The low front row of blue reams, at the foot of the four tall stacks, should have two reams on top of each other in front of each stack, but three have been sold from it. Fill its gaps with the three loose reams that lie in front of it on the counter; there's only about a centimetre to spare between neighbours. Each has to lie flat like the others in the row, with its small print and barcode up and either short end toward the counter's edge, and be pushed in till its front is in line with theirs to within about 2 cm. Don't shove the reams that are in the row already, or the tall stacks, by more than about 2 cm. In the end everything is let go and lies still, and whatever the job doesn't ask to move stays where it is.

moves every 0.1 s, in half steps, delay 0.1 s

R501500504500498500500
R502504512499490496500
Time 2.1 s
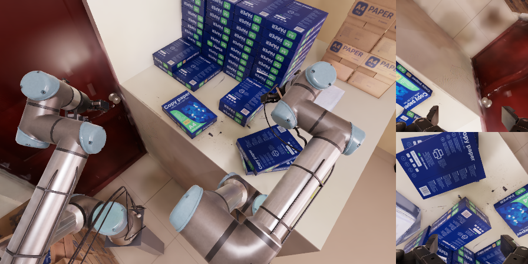C556 R579662399497588548400499495088 L397664389499588547400501496088

R507510527496480493500
R509516548494466487500
R510526570490452482500
R509538594489438478500
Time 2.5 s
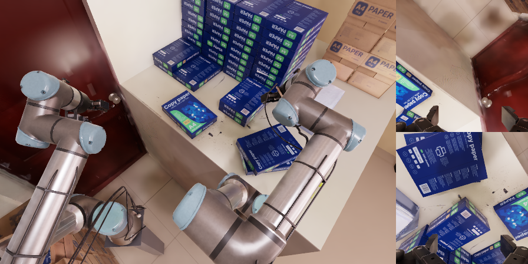C556 R579663402495588547401501488088 L397664389499588547400501496088

R506552616486426475500
R497570635485412471500
R487590655483402468500
R471612671483392466500
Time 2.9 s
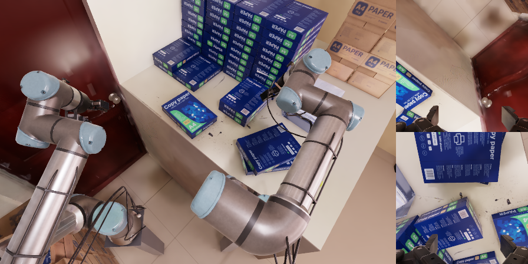C556 R580670417491592538411510455088 L397664389499588547400501496088

R451636682483384466500
R430658688483378466500
R439628645488406475500
R422646645488402475500
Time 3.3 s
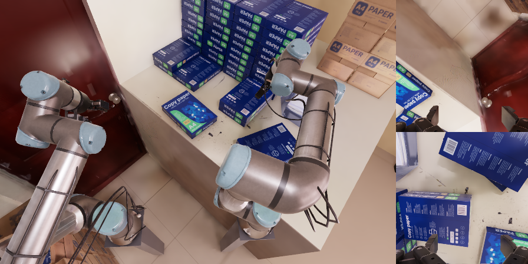C556 R575686438489596526444516419088 L397664389499588547400501496088

R405664642488398475500
R381692645487388473500
R400656614489412478500
R386672608489408480500
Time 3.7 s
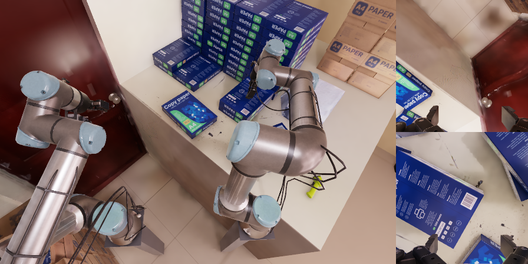C556 R566702453490598518478516404088 L397664389499588547400501496088

R374686597488406481500
R357704592488400481500
R383664569489420485500
R378670558491422484500
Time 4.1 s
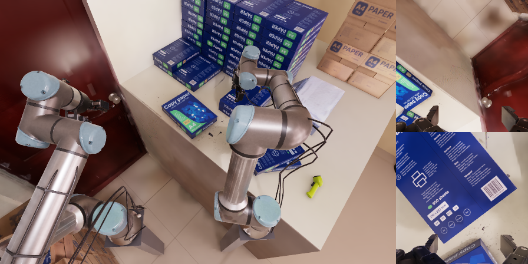C556 R551724465492599510518511402088 L397664389499588547400501496088

R381666547491424486500
R378668539491426486500
R386660530490430488500
R402638521493442490500
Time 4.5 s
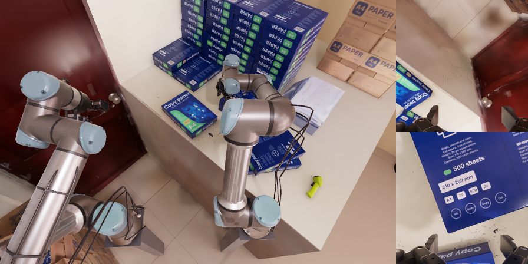C556 R537744471496600504548505412088 L397664389499588547400501496088

R426604511493456492500
R450568508496472495500
R470540503497484497500
R484520503499492498500
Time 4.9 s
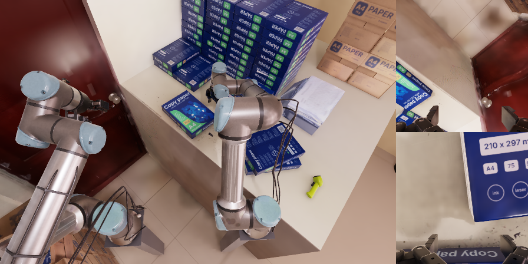C556 R528758473499600500565501424088 L397664389499588547400501496088

R492510501
R496506501
hold
hold
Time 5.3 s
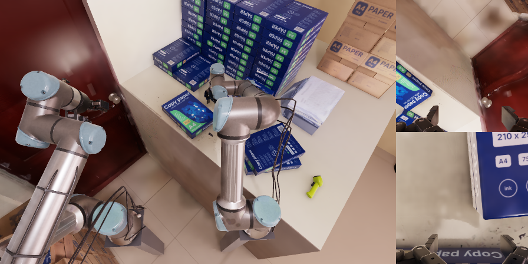C556 R526759473500600500567500425088 L397664389499588547400501496088

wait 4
R499510498
R497522497
R496534495
R493540492
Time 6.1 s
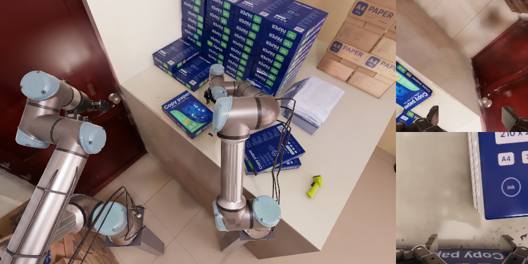C556 R526761473500600500567500425088 L397664389499588547400501496088

R490544488
R487542487498498501500
R487534487
R486526488
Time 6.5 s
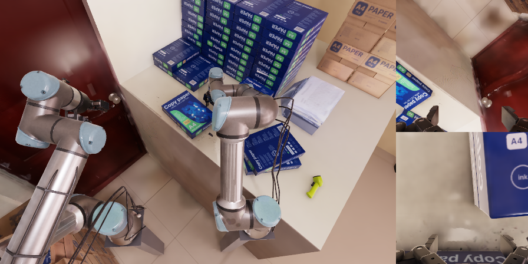C556 R525766472500600500567500426088 L397664389499588547400501496088

R484516484500502500500
R481508481
R482502476500506500500
R483498474501510502500
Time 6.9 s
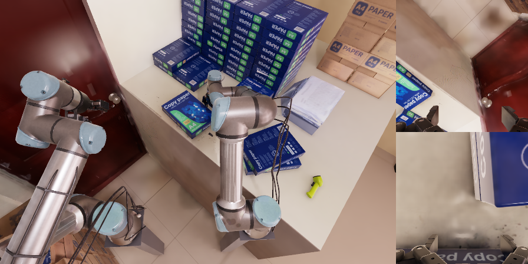C556 R523769470500600500567500426088 L397664389499588547400501496088

R485494471501512502500
R483494468501512502500
R481492468500512500500
R481492468500512500500
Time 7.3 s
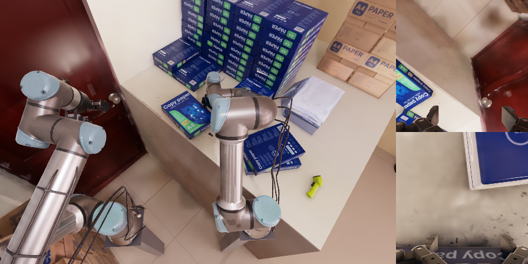C556 R522769467500600500563500423088 L397664389499588547400501496088

R481492468500514500500
R481492468500514500500
R481492468500514500500
R481494468500514500500
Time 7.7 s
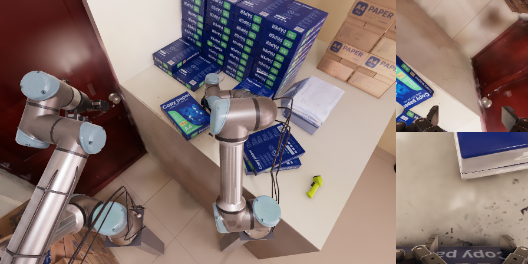C556 R520768463500600500559500419088 L397664389499588547400501496088

R479492469501514502500
R479494469501514502500
R479492469501514502500
R478492469500514500500
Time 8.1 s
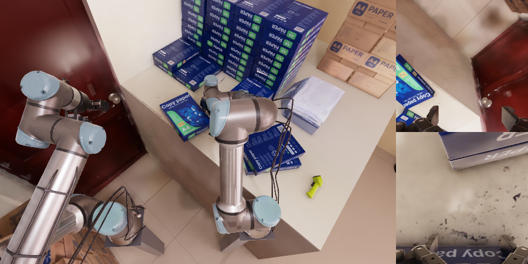C556 R517768459500600500554500416088 L397664389499588547400501496088

R478492469500514500500
R478492471500514500500
R478492471500514500500
R478492471500514500500
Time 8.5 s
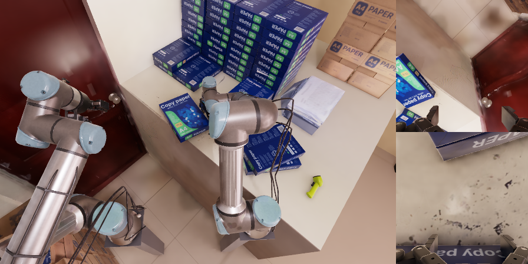C556 R515767455500600500549500413088 L397664389499588547400501496088

R476492472501512502500
R476492472501512502500
R476492472501512502500
R474494473500514500500
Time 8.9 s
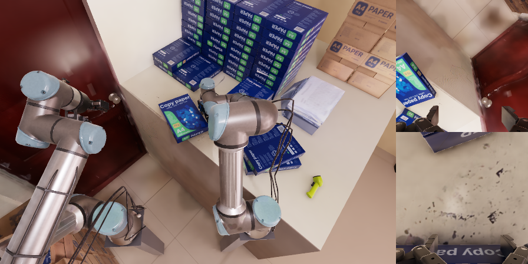C556 R513767452500600500544500410088 L397664389499588547400501496088

R474494473500514500500
R474492473500514500500
R474492473500514500500
R474492473501514502500
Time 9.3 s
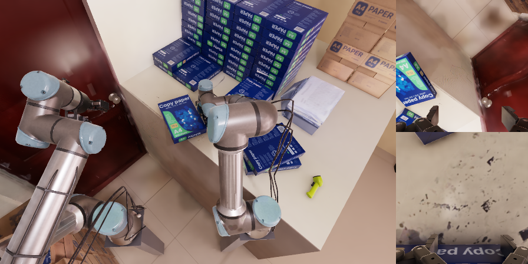C556 R510766449500600499539499408088 L397664389499588547400501496088

R473492475501514502500
R473492475501514502500
R473492475500514500500
R471492476500514500500
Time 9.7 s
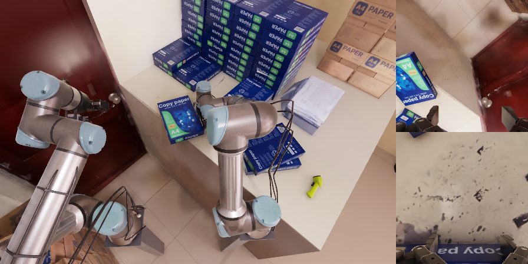C556 R507766445500600499533499406088 L397664389499588547400501496088

R471492476500514500500
R471492476500514500500
R471494476500514500500
R471494476501514502500
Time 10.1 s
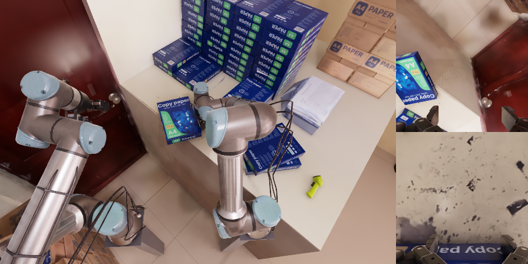C556 R505765443500600499528499404088 L397664389499588547400501496088

R471494476501512502500
R471494476503512501500
R470494478503512501500
R470496478500514500500
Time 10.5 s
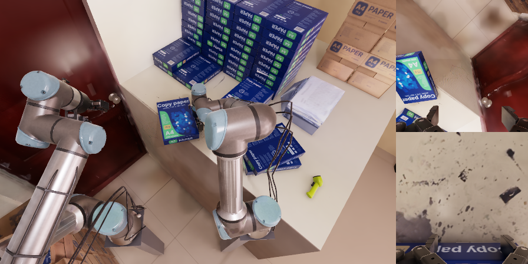C556 R501765440500600499523499403088 L397664389499588547400501496088

R468496479500514500500
R468496479500514500500
R468496479500514500500
R469496481500512500500
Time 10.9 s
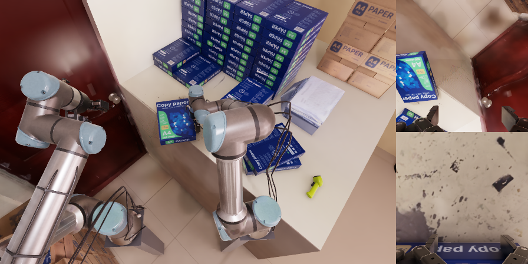C556 R498765437500600499517499401088 L397664389499588547400501496088

R474496485501510502500
R482496491501506502500
R499492496
R515486500
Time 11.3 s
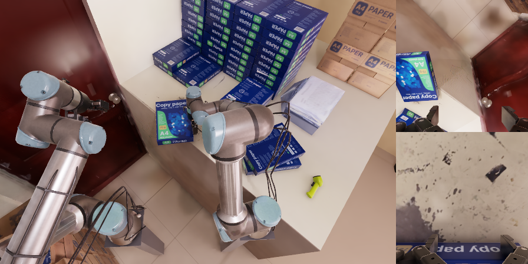C556 R495765435500600499513499401088 L397664389499588547400501496088

R526482502
R533474504
R533468506
R531462505
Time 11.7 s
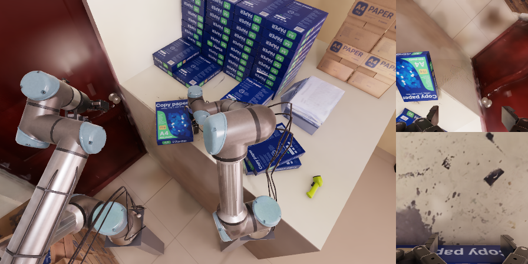C556 R498763435500600500513500401088 L397664389499588547400501496088

R529458505
R529456505
R529456505
R529454505
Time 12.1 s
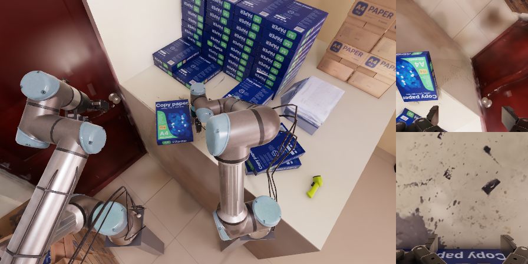C556 R501758436500600499513499401088 L397664389499588547400501496088

R527452506
R527452506
R523458505
R519466507
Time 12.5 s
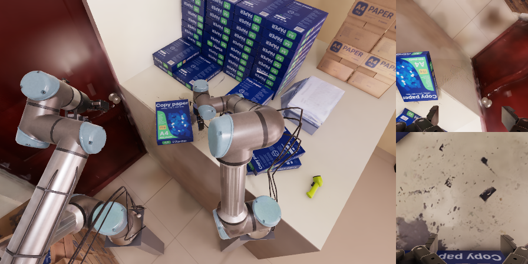C556 R505754436500600499513499401088 L397664389499588547400501496088

R513476506
R508482506
R504488505
R503490503
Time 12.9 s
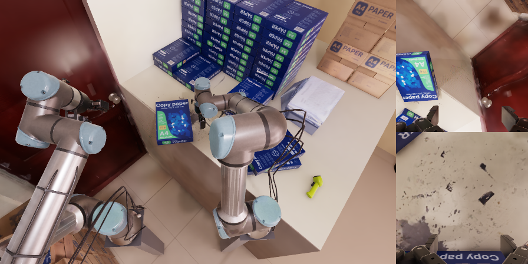C556 R506751436500600499513499401088 L397664389499588547400501496088

R501492504
R501494504
R501494504
R501496502
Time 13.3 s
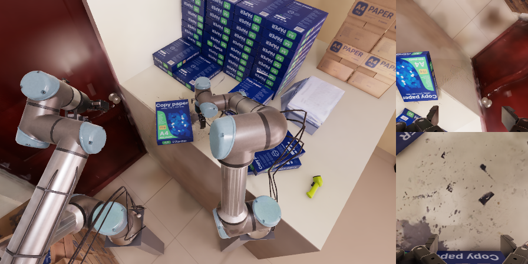C556 R506751436499600500513500401088 L397664389499588547400501496088

hold
hold
hold
hold
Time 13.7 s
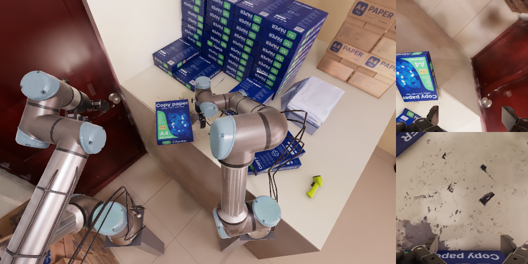C556 R506750437499600500513500401088 L397664389499588547400501496088

hold
R507500502
R529496512
R564490524500496500500
R608482537500494500500
R654474549500490500500
R700468554500488500500
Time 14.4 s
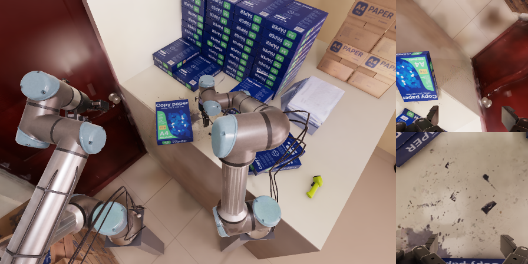C556 R513749439499600500514500401088 L397664389499588547400501496088

R740460553500486500500
R696468540500490500500
R722464532500488500500
R748460519500488500500
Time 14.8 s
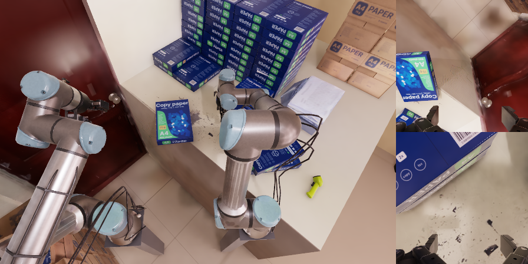C556 R540745446499600500520500402088 L397664389499588547400501496088

R701466511500490500500
R733460499500488500500
R758456480500486500500
R710464479502488499500
